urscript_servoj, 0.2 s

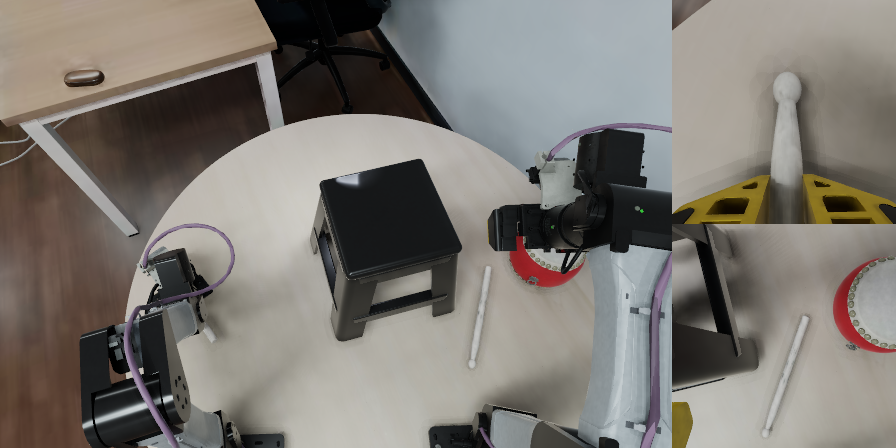R joints -13 78 96 -83 -5 -11, 277 -280 302, 44 -1 -90, -1 -100 0, 94. L joints 16 94 31 13 -15 -18, 330 366 17, 53 41 -74, 63 -78 1, 13. Camera -34 17 889, 50 0 -87, -4 -100 -2
servoj([-0.2241, 1.3635, 1.6834, -1.4446, -0.0894, -0.1954]) # right
rq_move(0) # right
servoj([0.2747, 1.6466, 0.5465, 0.2253, -0.2574, -0.3194]) # left
rq_move(219) # left

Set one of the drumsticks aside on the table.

servoj([0.2934, 1.6886, 0.5071, 0.4015, -0.2620, -0.2520]) # left
rq_move(255) # left
